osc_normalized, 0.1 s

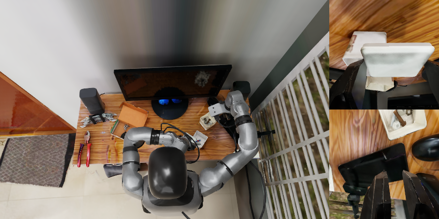R 316 -270 132, 0 0 -100, 98 19 0, 17. L 207 -89 80, 31 -25 -92, 59 81 -2, 64. Camera -45 11 1092, 39 0 -92, -4 -100 -2

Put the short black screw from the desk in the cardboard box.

[0.001, 0.004, -0.002, 0.000, 0.000, 0.000, 0.55, 0.017, -0.080, 0.002, -0.002, -0.011, -0.008, 0.41]
